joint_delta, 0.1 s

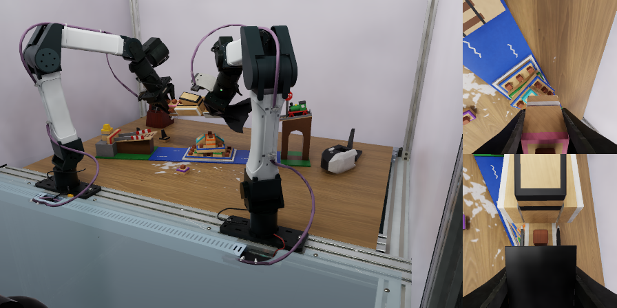R joints 40 83 70 -33 -5 -52, 308 -32 202, 48 50 -72, 86 -9 50, 39. L joints -21 84 72 -46 3 -103, 344 161 176, 47 -25 -84, 86 -9 51, 31. Camera -722 -550 503, 85 38 -37, 41 -91 0

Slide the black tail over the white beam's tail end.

R509510507505506508486 L500500500500500501487
